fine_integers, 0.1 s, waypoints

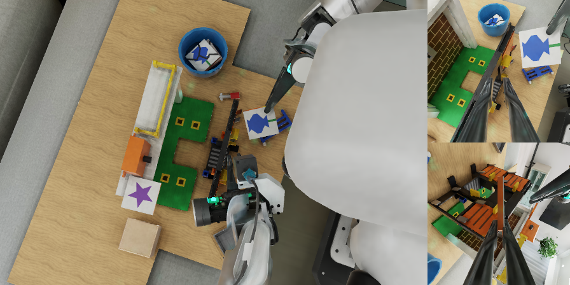R 181 -102 164, 24 85 -48, -13 52 85, 6. L 207 10 181, 42 -72 -56, -88 -48 -4, 13. Camera 202 130 955, 6 -17 -98, -94 -34 0
18067,-10195,16426,80,24871,14248,576,20679,964,18072,20844,-12682,11352,1334

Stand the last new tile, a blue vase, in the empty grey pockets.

17532,-10877,15748,2275,25416,14442,0,20385,772,16907,20958,-11719,11895,1282
